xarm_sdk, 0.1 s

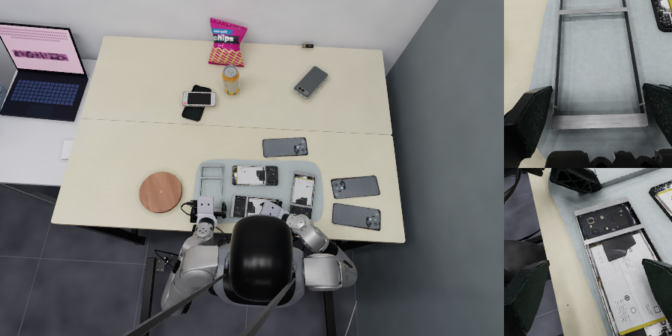R 162 6 47, 19 77 -60, 96 -29 -6, 82. L 201 172 17, 76 5 -65, 7 -100 0, 81. Camera -22 26 1009, 34 1 -94, 7 -100 1
right.set_servo_cartesian([162.1, 6.2, 46.8, -173.9, -52.6, 68.4])
right.set_gripper_position(850)
left.set_servo_cartesian([200.7, 171.5, 17.4, -179.6, -49.4, 3.5])
left.set_gripper_position(838)

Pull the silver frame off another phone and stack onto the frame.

right.set_servo_cartesian([162.1, 6.2, 46.8, -174.0, -52.6, 68.5])
left.set_servo_cartesian([201.4, 171.7, 19.4, -179.6, -49.6, 3.7])
left.set_gripper_position(850)
